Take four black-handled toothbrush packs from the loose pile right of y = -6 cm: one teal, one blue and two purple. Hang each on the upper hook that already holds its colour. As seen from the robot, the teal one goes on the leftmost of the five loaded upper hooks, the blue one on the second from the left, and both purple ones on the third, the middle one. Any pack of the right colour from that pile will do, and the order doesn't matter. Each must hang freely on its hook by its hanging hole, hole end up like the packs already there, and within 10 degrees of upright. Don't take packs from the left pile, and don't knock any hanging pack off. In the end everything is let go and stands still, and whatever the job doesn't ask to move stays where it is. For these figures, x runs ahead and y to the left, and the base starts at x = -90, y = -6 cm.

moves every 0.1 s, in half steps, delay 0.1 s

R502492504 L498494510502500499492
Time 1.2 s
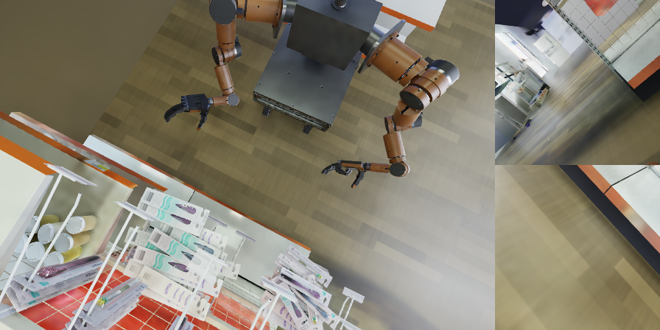C580 R414834377482571431595495471150e462804474 L657863288487537408402509517151e710809368 E500500

R502482508 L496488520502500499492
R502480508 L495486522
R503480507 L496486524504500498500
R503480507 L496486524
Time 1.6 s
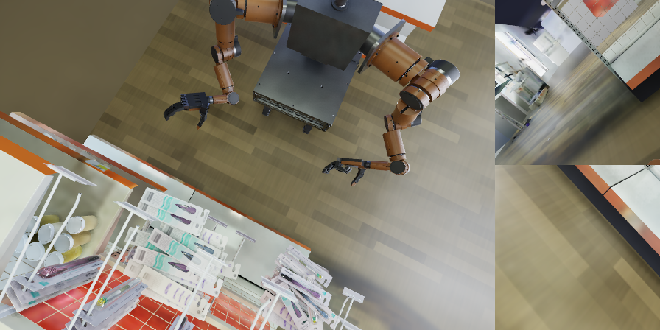C580 R415830378482571432595495470150e461805477 L657860292488538408402510517144e710809370 E500500

R502480508 L495484522e517500512
R501484506 L497490517502500499500e519498509
R501484506 L498492519504502498492
R503482507 L495486522502500499492
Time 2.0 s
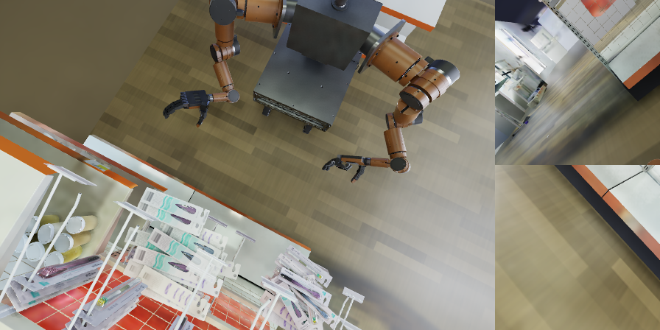C580 R415826379482571431595495470150e459805479 L656857296488540409402510517140e712809373 E500500

R503480507 L495486522502500499500
R502480508 L495486522
R502480508e483496506 L495484522502500499500
R503480507e483496506 L496486524
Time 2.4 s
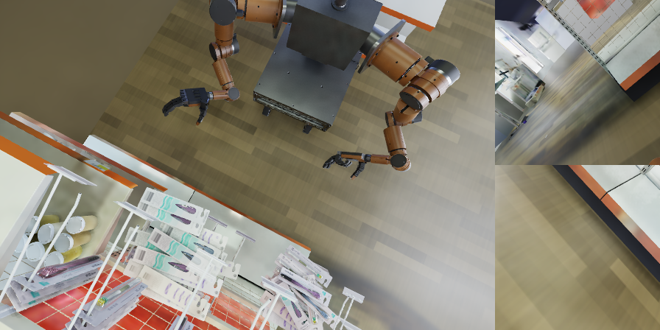C580 R416822381482571431595495470150e458804481 L655854301488542410402511517135e712809375 E500500

R503484505 L497490517502500499500e515498504
R501486506 L497490517504500498493e518498500
R503482507 L497488521504502498493
R503480507 L495486522
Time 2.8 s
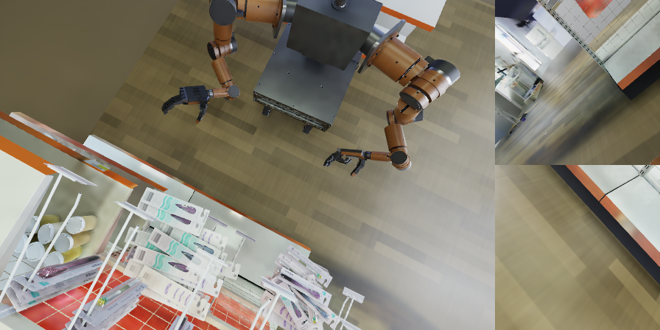C580 R416818382482571431595495470150e455804482 L654851305489544411402511518128e714809377 E500500

R502480508 L495484522
R502480508 L496486524502500499500
R503480507 L496486524504500498500
R503484505 L496490515e518498500
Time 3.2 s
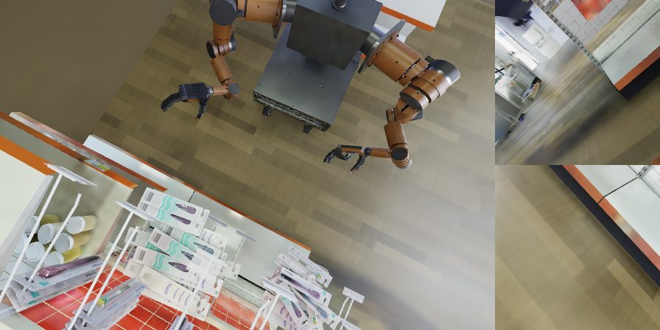C580 R417814384482571431595495470150e454804484 L653848310489545411402512518128e714809379 E500500

R502484508 L496488515502500499493e522496499
R502480508 L497484521504500498493
R503480507 L496482520
R504480509 L496482520502502499500
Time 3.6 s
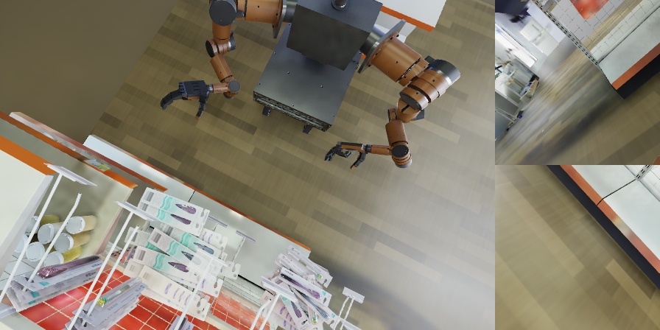C580 R417810386482571431595495470150e453803485 L652845314490547412402512518121e716808380 E500500

R502476510 L496480520
R502474508 L496478520504500498500
R503482505 L498484514
R503484505 L498482510e506468508
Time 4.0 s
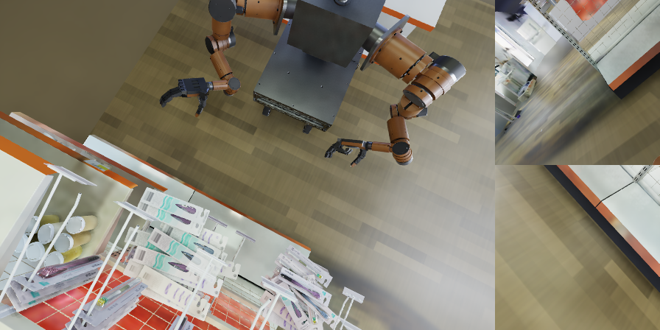C580 R418806387482571431595495470150e454797487 L651841318490549413403513519121e716802383 E500500

R503480507 L499478512e508460512
R504474509 L500472513502500499500
R502476510 L497472512504500498500
R502476508 L497472512
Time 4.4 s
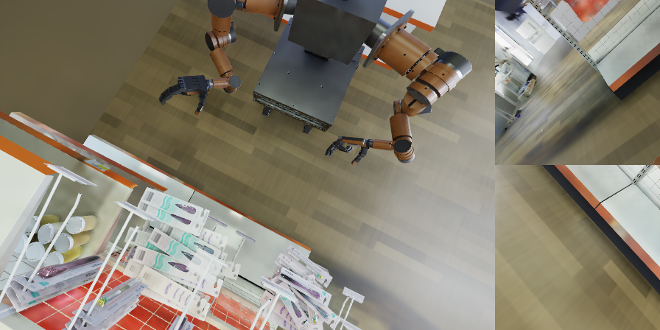C580 R418802389482570431595495471150e455791488 L651837320490550414403513519121e716796385 E500500

R503476507 L497472512
R503484505 L500482509
R503484505 L501480506504500498492
R503480507 L499476507504500498492
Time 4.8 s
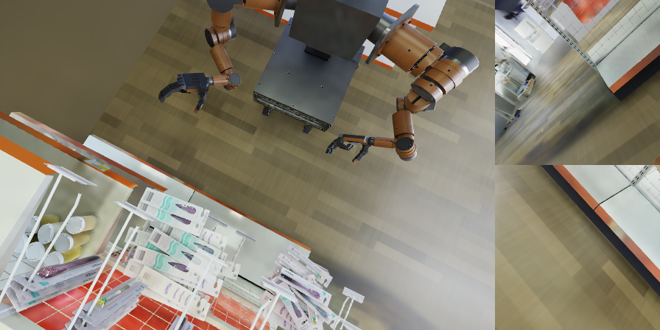C580 R419798390482571431595495470150e455784489 L651833322490551414403513519117e716789387 E500500

R502476508 L498470505
R502478508 L499470507
R504476509 L499470507502500499500
R504476509 L499470507
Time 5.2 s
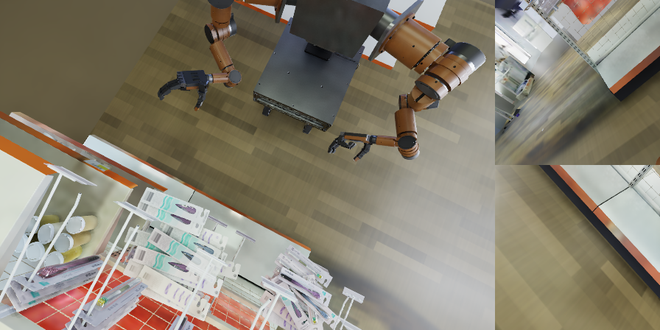C580 R419794392482570431595495470150e456779490 L650827323491552415403513519113e716783387 E500500

R503482505 L498478505
R501482506 L498476505502500499500
R502480508 L499474507
R504476509 L499468507504500498500
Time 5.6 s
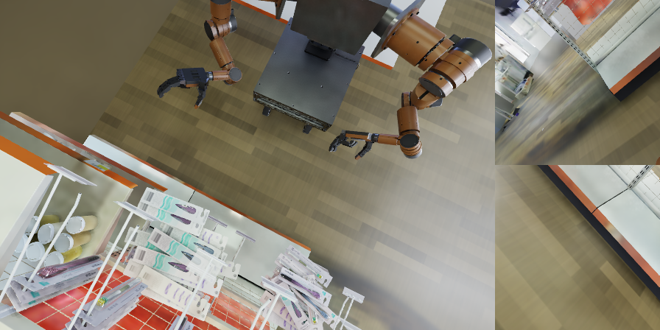C580 R420790393482570431595495471150e457773491 L650822325491553416403514519113e716777387 E500500

R503478507 L499470507
R502476508 L498470505
R502476508 L499470507502500499500
R503482505 L498476505
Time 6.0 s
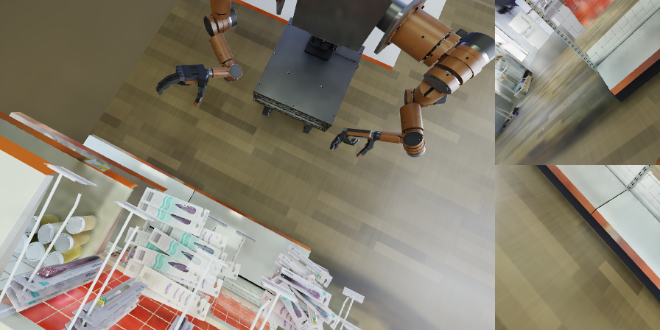C580 R420786395482570431595495471150e457766492 L650816326491554416403514519113e715771388 E500500

R503482507 L498476505502500499493
R503480507 L499474507501500497493
R502476508 L499470507
R502476510 L499470507
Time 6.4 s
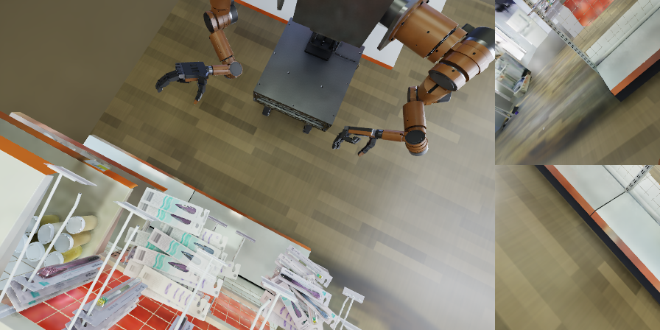C580 R421782396482570431595495471150e458760493 L650811327492555417403515519105e715764388 E500500

R504476509 L499470507502500499500
R503476507 L499470507
R501482506 L500478504
R501482506 L501476506502500499500
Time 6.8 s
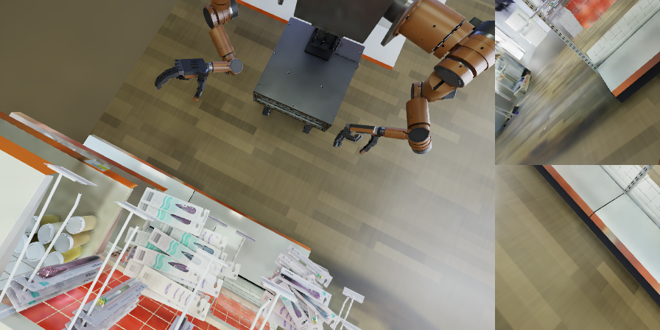C580 R421778398482570431595495471150e459754494 L649806328492556418403515519106e715758389 E500500

R503482507 L499474507
R504476509 L499468507504500498500
R502476510 L499470507
R502476508 L498470505
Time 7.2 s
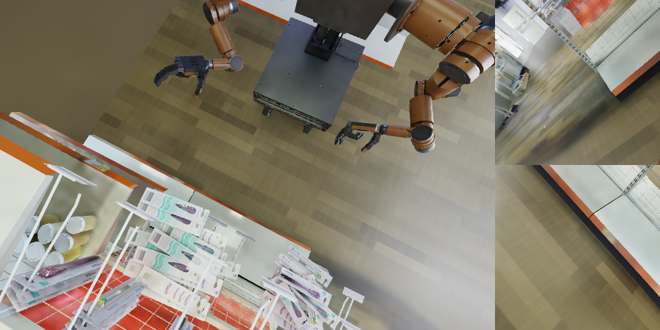C580 R422774399482570431595495471150e460748495 L649800330493558419403516520106e715752389 E500500

R503478507 L499470507
R503482505 L499478507502500499500
R501482506 L498476505504500498492
R502480508 L498474505502500499492e507470497
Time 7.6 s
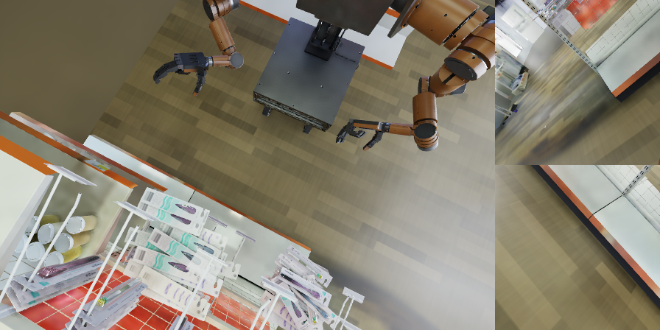C580 R422770401482570431595495471150e461742495 L649795331493559419403516520102e715746390 E500500

R502476510 L499470507
R502478510 L500470509
R503478507 L499470507502500499500
R503476507 L499470507504500498500
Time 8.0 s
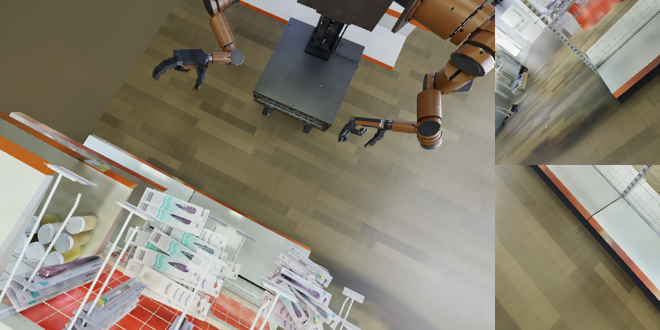C580 R423766402482570431596495471150e461736496 L649790332493559420403516520097e716740390 E500500

R501482506 L498476505
R501482506 L500476504
R502480508 L500474504502500499500e509470496
R502478510 L499470507e508468494
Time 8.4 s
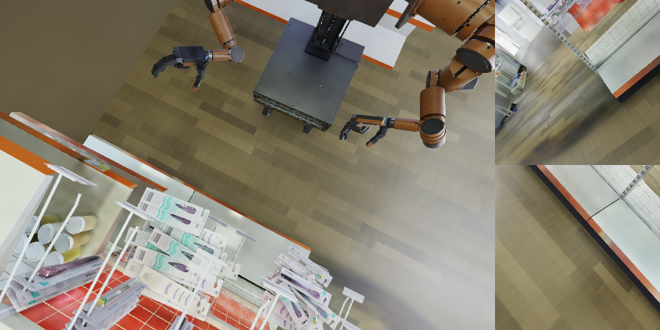C580 R423762404482570431596495471150e462731497 L649785333494561421403516520097e716734390 E500500

R504478509 L499470507502502499500
R503476507 L499470507
R502478508 L498470505502500499500
R502482508 L498476505
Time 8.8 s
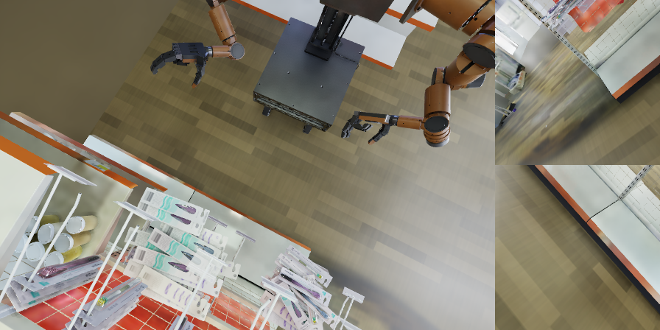C580 R424758405482570431596495471150e463725497 L649779335494562422404517521097e717728389 E500500

R502482508 L498478505502500499493
R502480508 L499474507502500499493e507470497
R502478508 L499470507e509466496
R503476507 L500470509502502499500
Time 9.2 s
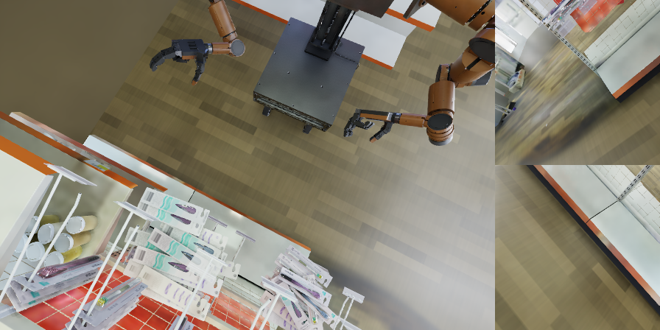C580 R424754407483570431596495471150e464719498 L648774336495563422404517520090e718722389 E500500

R504476509 L499470507
R502478510 L498470505502500499500
R501482506 L500476504
R501482506 L498476505502500499484
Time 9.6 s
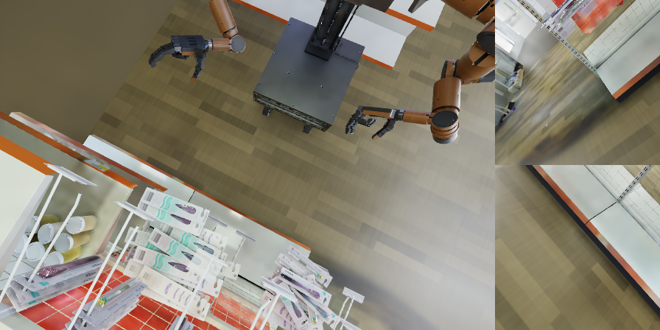C580 R425750409483570431596495471150e465713499 L648768337495564423404517521090e718716389 E500500

R502480508e497472499 L499474507502500499484e509470496
R502478510 L499470507e509466496
R503476507 L500470509504500498500
R503476507 L499470507
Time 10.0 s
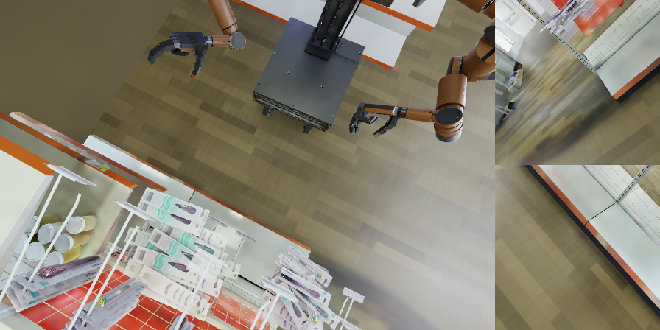C580 R425746410482570431595495471150e465708499 L648763338495565424404518521074e719710389 E500500

R502478508 L498470505
R501482506 L498478505
R503482507 L498476505502500499500
R502480508 L501474506
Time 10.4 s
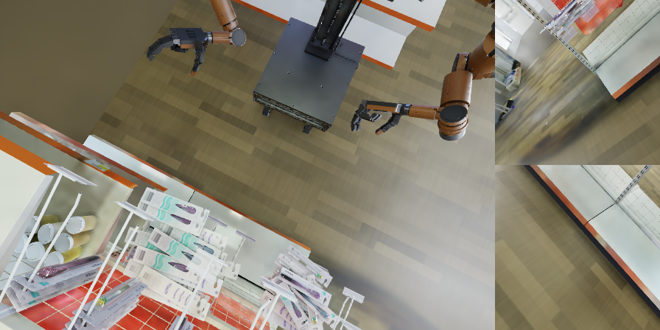C580 R426742412483570431595495471150e466702499 L647758340496566425404518521074e720704389 E500500

R502476508 L499470507502500499500
R502478508 L499470507
R502478510 L499470507502500499500
R502476510 L499470507
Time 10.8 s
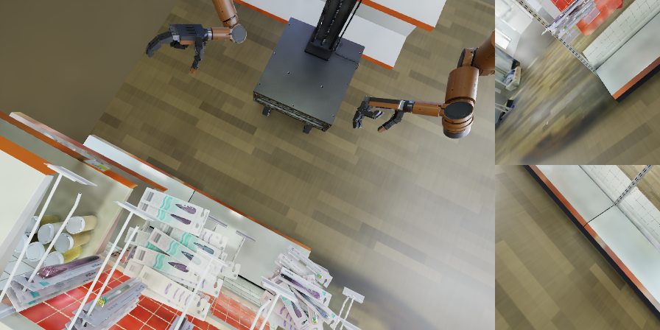C580 R426738413483570431596495471150e467696499 L647752341496567426404518521074e720698389 E500500

R503482505 L498478505502502499500e517480483
R503482505 L498476505e517474485
R502480508 L501474506502500499500
R502476510 L502470508
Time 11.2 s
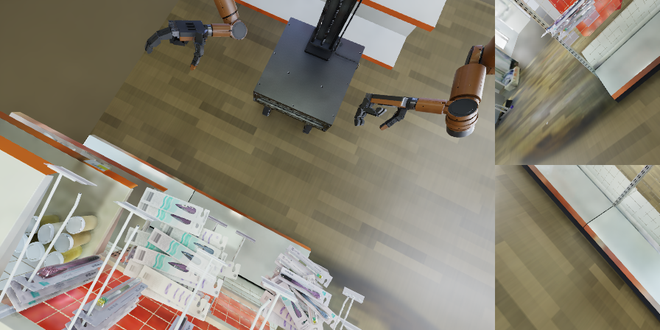C580 R427734415483570431596495471150e468691500 L647747342496568426404519522074e722692387 E500500

R502478510 L499470507502500499500
R502478508 L499470507
R502476508 L498470505502500499500
R501480506 L498478505
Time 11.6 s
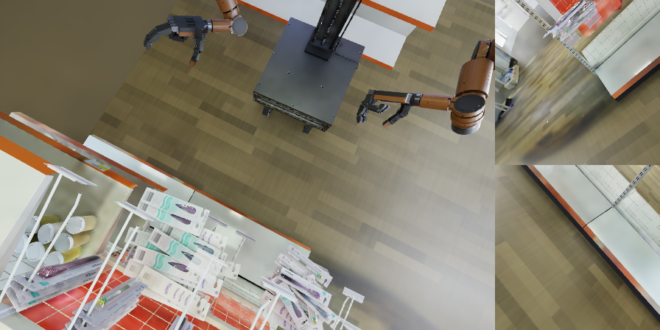C580 R427729416483570431596495471150e469685500 L647741343497569427404519522074e722686388 E500500

R501482506 L498478505502502499500
R503480507 L499474507e510468493
R504478509 L499468507502500499500
R502478510 L502470508
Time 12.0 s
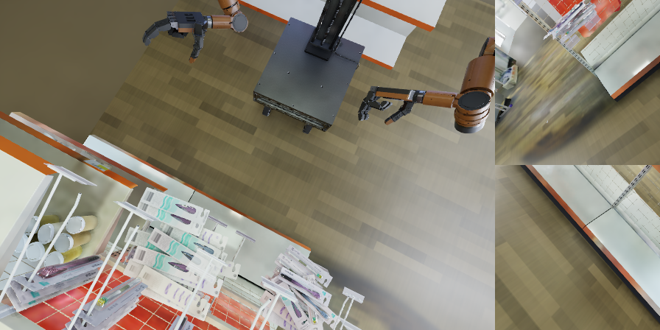C580 R428726418483570431596495471150e469680500 L647736344497570428405519523074e723681386 E500500

R502476508 L499470507
R502476508 L499470507504500498500
R501482506 L498476505
R500492504 L498488501
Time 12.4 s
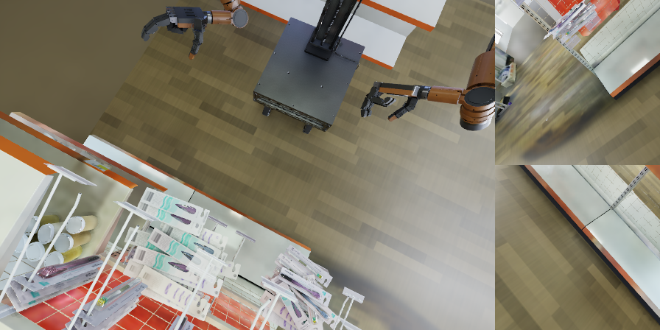C580 R428721419483571431596495471150e470674500 L647731346498571430405520523074e724675386 E500500

Le510496493
hold
hold
hold
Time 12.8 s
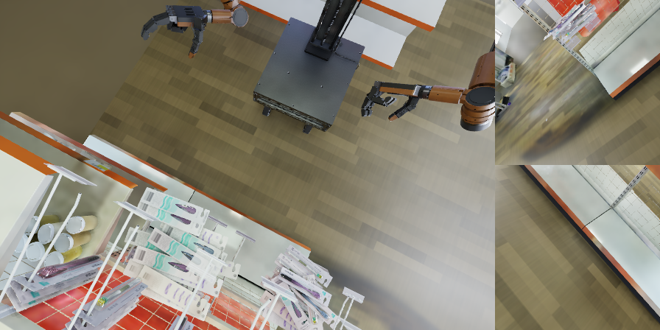C580 R428721420482571431595495471150e470673501 L647730346498571430405519523074e725674385 E502503

E620641
E620641
E577597
E521527
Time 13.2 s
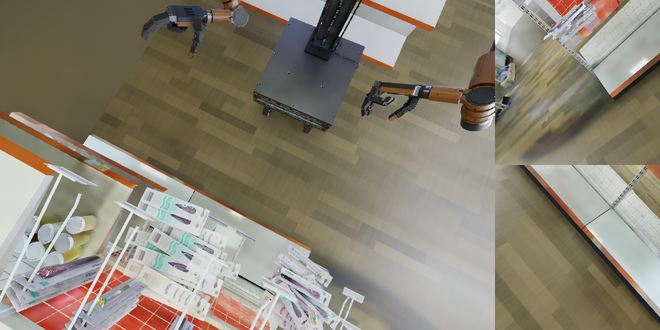C580 R428721420482571431595495471150e470673501 L647730346498571430405519523074e725674385 E520524

hold
hold
L488492494498502504500e502498494
L458470483494506516500e506498476
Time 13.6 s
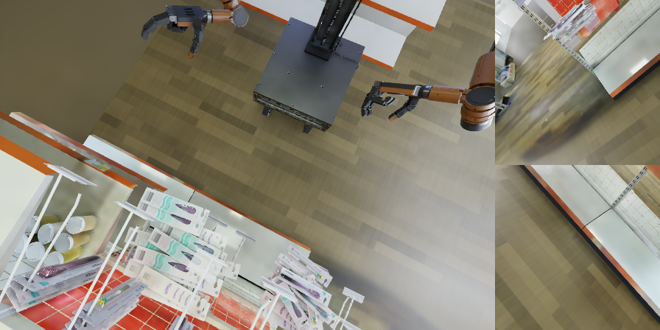C580 R428721420482571431595495471150e470673501 L646730346497571430405519523074e725674384 E524528

L423442469489510530500e511494456
L399414462485512540500e515490438
L391392464485514546500e515484424
L395380466487512548500e514478416
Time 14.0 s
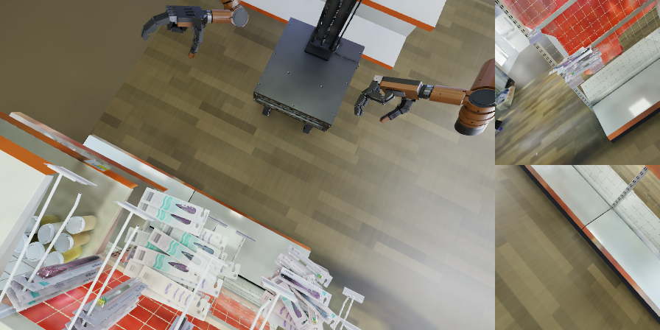C580 R428721420483571431595495471150e470673501 L628714339474560425405496530074e727672374 E524528

L407374466491510544500e514472412
L423378465493506540500e510468412
L441394465497502532500e511464424
L457414469498500524500e507466432
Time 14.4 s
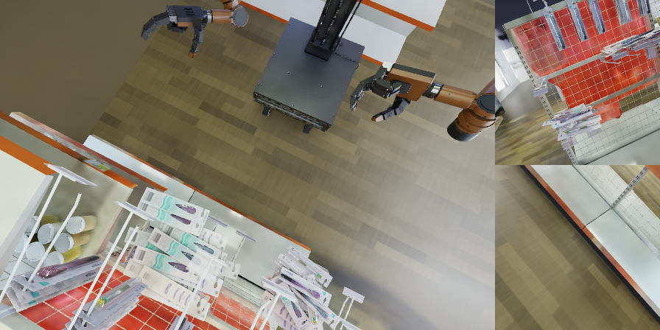C580 R428721420483571431595495471150e470673501 L609688331452543423413467536074e730667356 E524528

L469436473498500518500e505472450
L486466482500500508500e501482472
L496488494e502492490
hold
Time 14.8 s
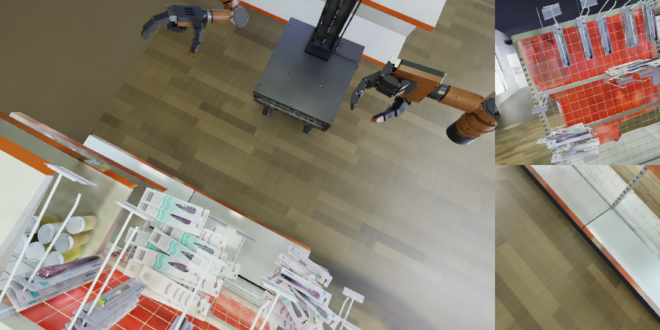C580 R428721420482571431595495470150e470673501 L603676326448537423417459536074e731662346 E524528

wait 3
B504497498
B508494497
B512491496
B515488495
B517486494
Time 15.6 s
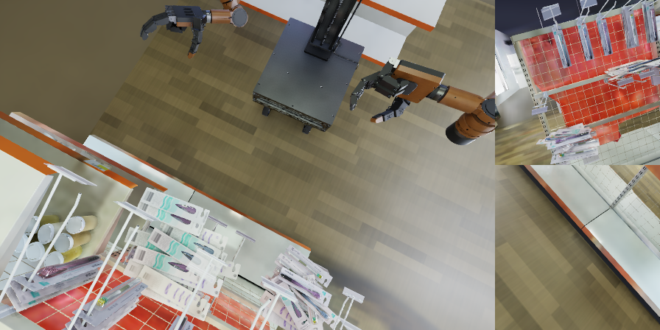C580 R427721420482571431595495470150e469673501 L602676326448537423417458536074e730662345 E524528

B517486494
B517486493
B517486493
B517486493
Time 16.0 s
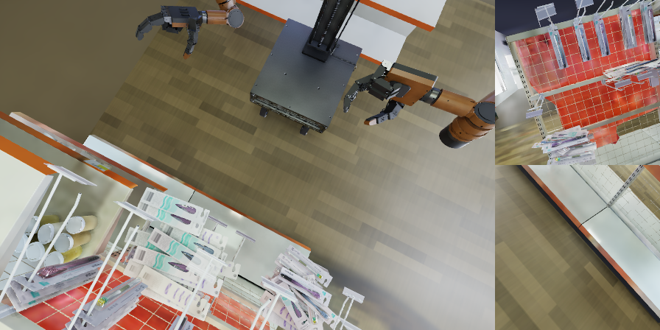C580 R422721419482571432595495469150e465673500 L596676324447537423417458537074e724662342 E524528

B518486493
B518486493
B518486493
B518486494
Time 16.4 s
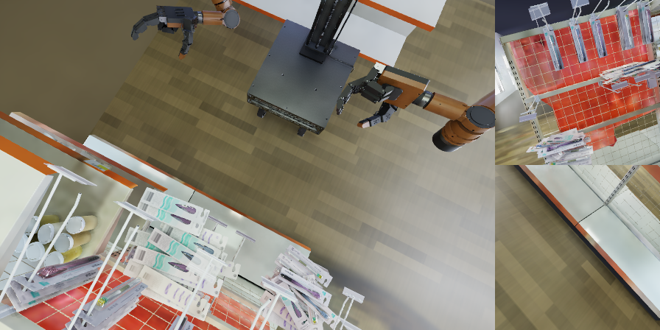C580 R417721419481571432595495468150e461673499 L590676322447537424417458538074e719662338 E524528

B517486494
B517486494
B517485493
B517485493
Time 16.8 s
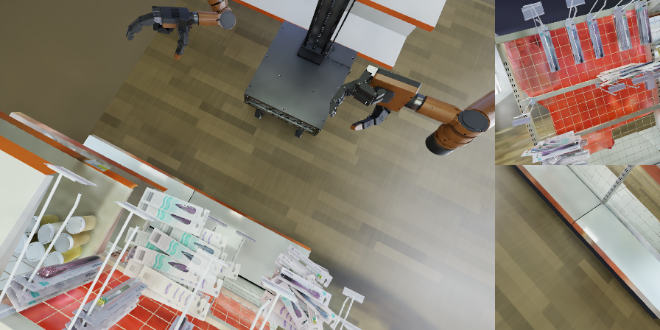C580 R413721419480571432594495468150e457673498 L584676320446537424418458539074e713662335 E524528

B517485493
B518486493
B518486493
B518486493
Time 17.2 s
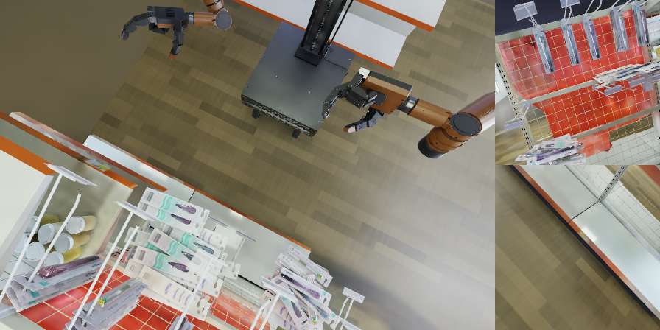C580 R407721419480571432594495466150e453673498 L578676318445537425418458540074e707662332 E524528

B518486494
B517486493
B517486493
B517486494
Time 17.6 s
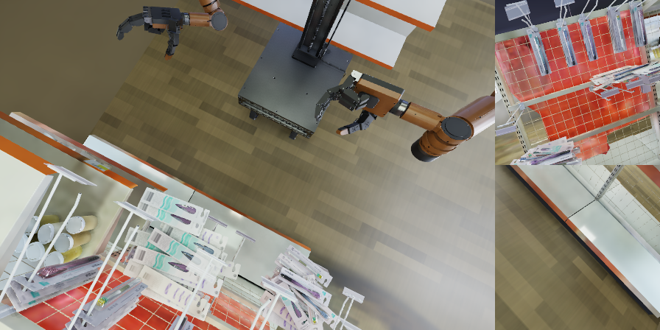C580 R403721418479571432594495466150e449673497 L572676316444537426419458541074e701662329 E524528

B517486493
B518486493
B518486493
B518486493
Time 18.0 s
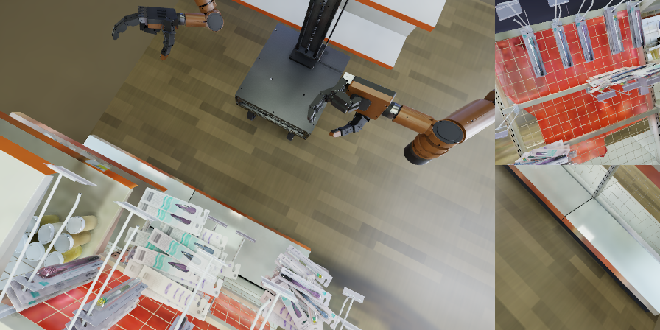C580 R398721418478571433593495465150e445673497 L566676314443537426419458541074e695662325 E524528

B517486493
B517486493
B517486493
B517486494
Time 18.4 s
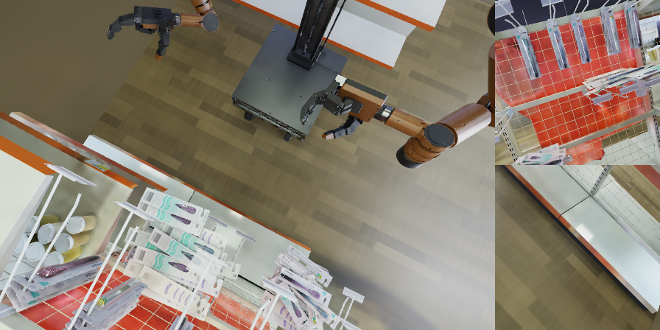C580 R393721418477571433593495464150e441673496 L560676312443537427419458542074e689662322 E524528

B518486493
B518486493
B518486494
B518486493
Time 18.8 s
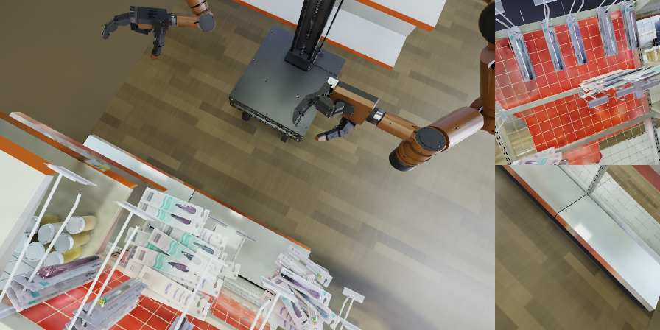C580 R388721418477571433593495463150e437673496 L554676310442537427420458543074e683662319 E524528

B517486493
B517486493
B517486493
B517486493
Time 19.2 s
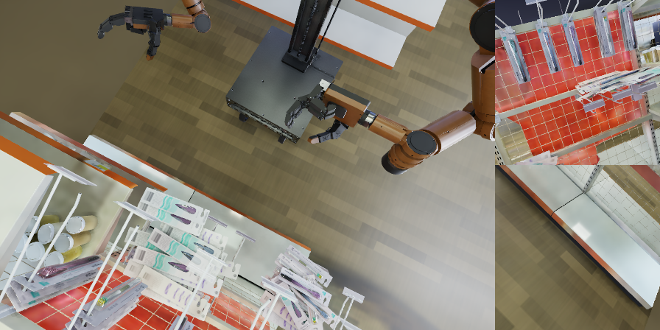C580 R383721419476571433592495462150e432673495 L548676309441537428420458544074e677662316 E524528

B518486494
B518486494
B518486494
B518486493
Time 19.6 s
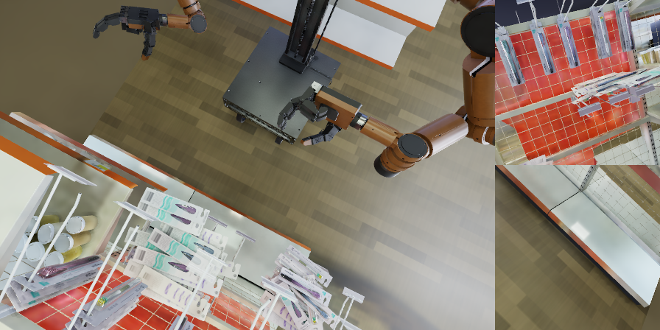C580 R378721419475571434592495461150e428673495 L542676307440537429421458545074e671662313 E524528

B517486493
B517486493
B517486493
B517486493
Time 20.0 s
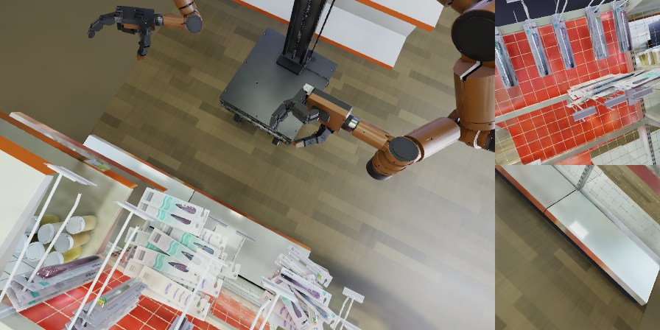C580 R373721419475571434591495460150e424673494 L536676306440537429421458546074e665662311 E524528

B518486493
B518486493
B518486493
B518486493
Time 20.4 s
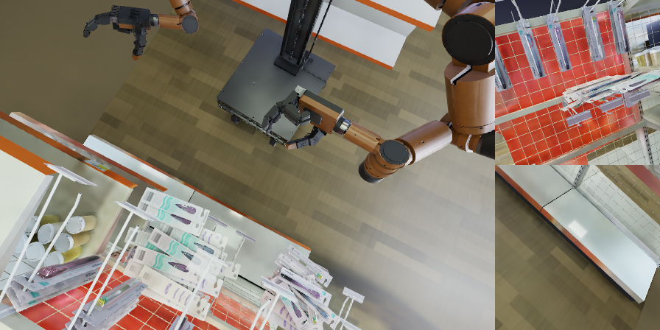C580 R368721419474571434591495459150e420673494 L530676304439537430422458546074e659662308 E524528

B518486494
B518486494
B517486493
B517486493
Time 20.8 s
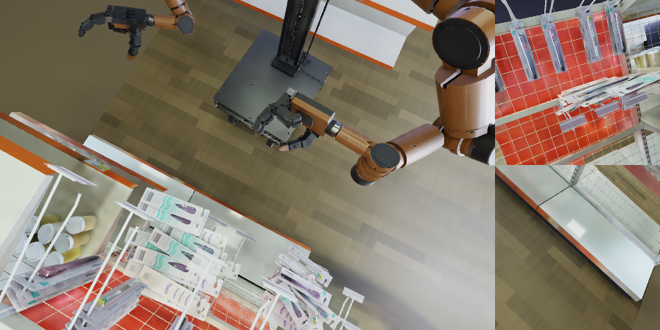C580 R363721419473571434591495458150e416673494 L523676303438537431422458547074e653662305 E524528

B517486493
B517486493
B518486493
B518486493
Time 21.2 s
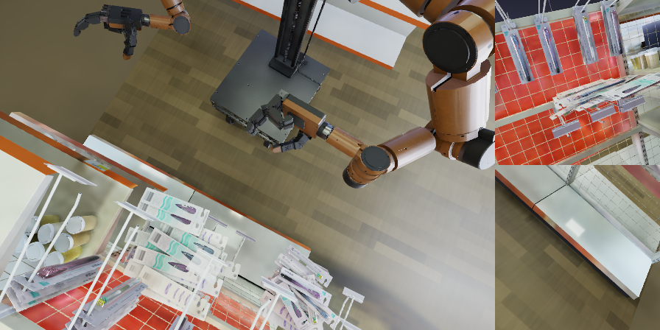C580 R358721420473571435590495457150e412673494 L517676302437537431423458548074e647662302 E524529

B518486493
B518486494
B518486494
B518486493
